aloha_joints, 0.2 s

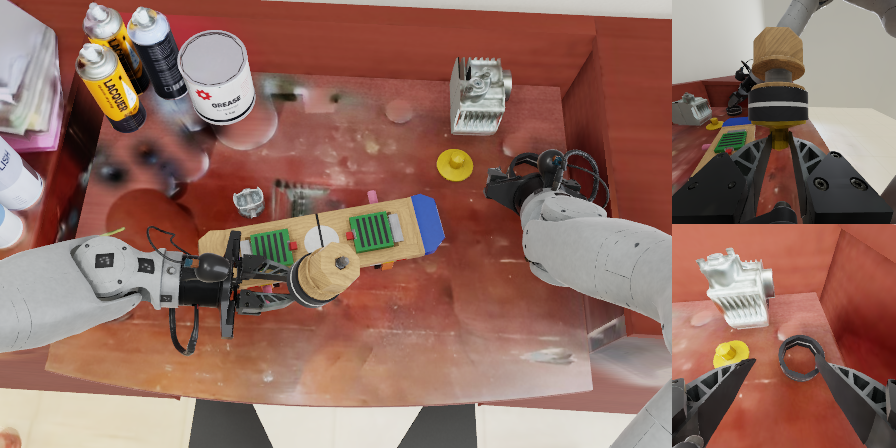R joints -147 61 98 -96 151 -15 -10, 582 -293 60, 72 -1 -69, -6 -100 -5, 81. L joints 156 33 -115 -107 -81 -36 -38, 341 51 147, 5 -98 -21, -100 -6 1, 22. Camera 103 -12 972, 38 2 -93, 6 -100 0
[2.728, 0.568, -2.013, -1.875, -1.407, -0.632, -0.664, 0.27, -2.558, 1.059, 1.716, -1.683, 2.643, -0.261, -0.183, 0.99]

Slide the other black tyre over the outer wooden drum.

[2.728, 0.568, -2.013, -1.875, -1.407, -0.632, -0.664, 0.00, -2.580, 1.082, 1.694, -1.668, 2.683, -0.264, -0.226, 1.00]
